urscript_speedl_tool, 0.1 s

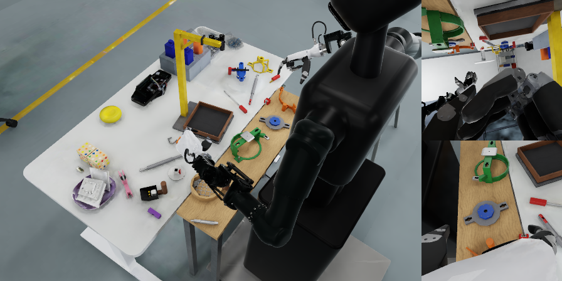R 327 977 1111, -46 63 -63, -75 11 65, 96, tips -13 87 191, -10 203 195, -26 128 150, -48 134 143, -69 139 137. L -28 985 813, 47 27 84, -85 -14 51, 39, tips 57 125 193, 60 187 202, 60 135 146, 80 139 136, 101 145 128. Camera 1143, 0 78 62, 100 0 0

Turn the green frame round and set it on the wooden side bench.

speedl(in_tool([0.000, 0.000, 0.000, 0.00, 0.00, 0.00]), a=5) # right
rq_move(0) # right
set_thumb([0.000, 0.000, 0.000]) # right
set_index([0.000, 0.000, 0.000]) # right
set_middle([0.000, 0.000, 0.000]) # right
set_ring([0.000, 0.000, 0.000]) # right
set_little([0.000, 0.000, 0.000]) # right
speedl(in_tool([0.037, -0.078, 0.076, 0.27, -0.01, -0.01]), a=5) # left
rq_move(159) # left
set_thumb([0.000, 0.000, 0.000]) # left
set_index([0.000, 0.000, 0.000]) # left
set_middle([0.000, 0.000, 0.000]) # left
set_ring([0.000, 0.000, 0.000]) # left
set_little([0.000, 0.000, 0.000]) # left
